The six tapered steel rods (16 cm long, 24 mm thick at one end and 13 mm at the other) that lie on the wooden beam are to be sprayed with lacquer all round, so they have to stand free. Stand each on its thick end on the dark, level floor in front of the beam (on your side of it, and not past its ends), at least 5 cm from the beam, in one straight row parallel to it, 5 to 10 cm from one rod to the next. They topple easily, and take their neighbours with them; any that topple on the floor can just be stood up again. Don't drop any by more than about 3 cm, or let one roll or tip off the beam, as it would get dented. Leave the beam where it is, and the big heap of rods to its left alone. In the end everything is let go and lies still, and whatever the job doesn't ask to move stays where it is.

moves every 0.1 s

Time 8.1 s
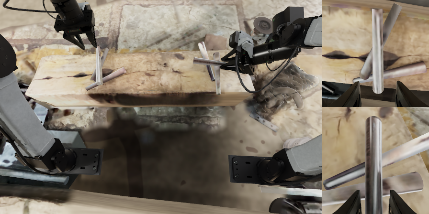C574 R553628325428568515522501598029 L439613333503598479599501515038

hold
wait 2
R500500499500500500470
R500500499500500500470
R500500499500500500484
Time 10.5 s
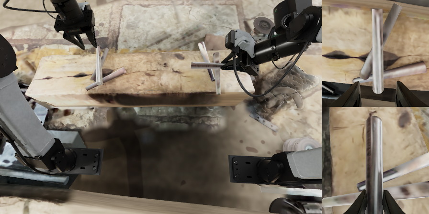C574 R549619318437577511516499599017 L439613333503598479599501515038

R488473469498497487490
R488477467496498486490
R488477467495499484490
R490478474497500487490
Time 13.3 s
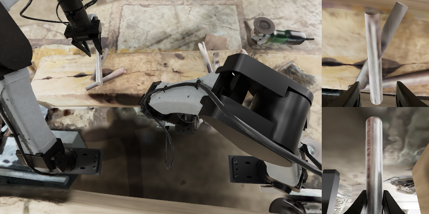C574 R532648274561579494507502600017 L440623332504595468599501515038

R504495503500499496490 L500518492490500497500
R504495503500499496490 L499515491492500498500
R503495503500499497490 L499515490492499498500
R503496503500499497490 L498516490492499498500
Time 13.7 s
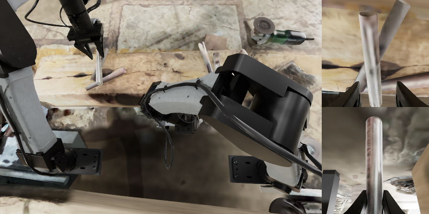C574 R532648274561579494507502600017 L440625331505593464599500514038

R502498504 L499518490492499499500
R500499504501499498490 L498519491492499499500
R499500504 L498519491492499499500
R499501504 L499517492493499498500
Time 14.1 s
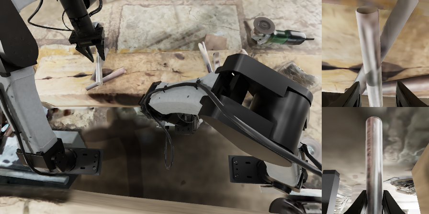C574 R532648274561579494507502600017 L440627329505592461599501514038

R499501504 L499515493494499498500
R499501504 L499512495495499499500
R499501504 L498511496495499499500
R499501504 L498511496495499499500
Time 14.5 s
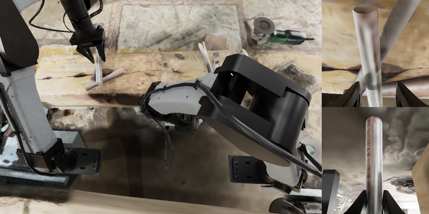C574 R532648274562578494507502600017 L440628329505592460599500514038

R500501504 L498511496495499499500
R500501504 L498509496496500499500
R500501504 L499504497
R500501503
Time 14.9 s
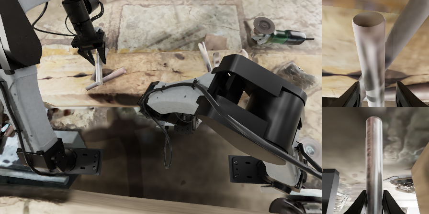C574 R532648274563578494507502600017 L440631328506590457599500515038

R500501503
R500501502
R500501502
hold
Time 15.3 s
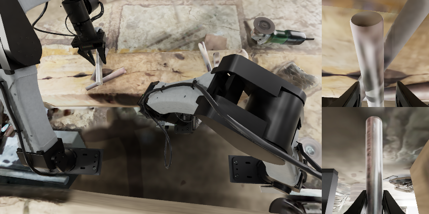C574 R532648275563577495507501600017 L440631328507590457599500514038

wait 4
R504495495497500499490
R509488490495500496490
R509488491495500496530 L500499500500500500463
R509489491495501496530 L500499500500500500463
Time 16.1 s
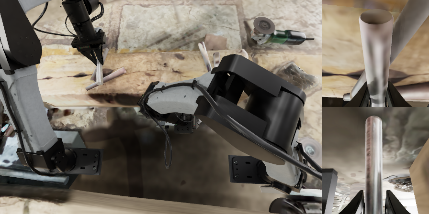C574 R532648275563577495506501600034 L440631328506590457599500514018

R509489491495501496522 L500499500500499500483
R508489491495501497500 L500499500500500500483
R508489491495501497500 L500499500500500500483
R508489491495501497500
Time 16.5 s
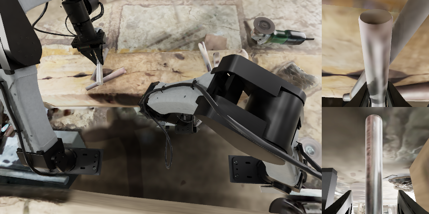C574 R533648275564577495506501600045 L440631328507590457599500515018

R507489491495501497500
R505490492496501498500
R498486495497500499500
R492482498
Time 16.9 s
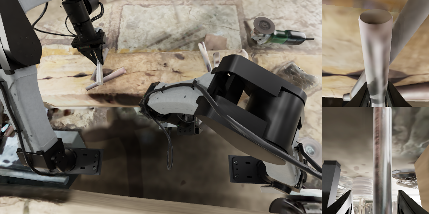C574 R535646273567574492507505600045 L440631328507590457599500515018

R482474501 L500497498
R473467503 L500494497499499500490
R473467506504503505500 L500492495498499500490
R478470508507507508500 L500490493497499500490
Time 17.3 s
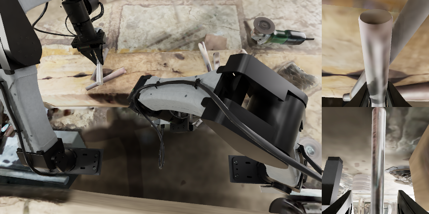C574 R528638274565576492507504600045 L440631328507590457599500515018

R485474513510512510500 L500481493500499500490
R487478518512515513500 L500473494503499501490
R488481523515518516500 L503466492508500501490
R490483526516519518500 L507458491512501502490
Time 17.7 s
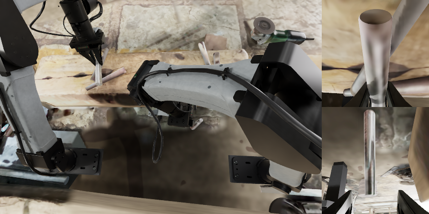C574 R526631278556583492519497598045 L440628325507590458599500515018

R490487528517519519500 L516460487518503502490
R492491529518519519500 L524468485523505503490
R494494530518519519500 L532478481527506502490
R494494532519519520500 L535484484530505501490
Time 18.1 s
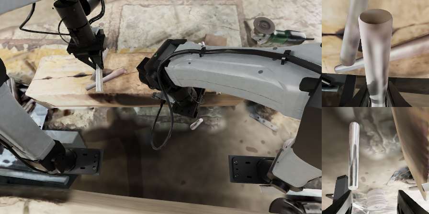C574 R527627284544590494535489593045 L445620317503595470600500509018

R491497526515514516500 L525489499525502500490
R491496528515513517500 L525491504527500499490
R492497530516514517500 L529493504529500499490
R492498526514512515500 L523494502525500500490
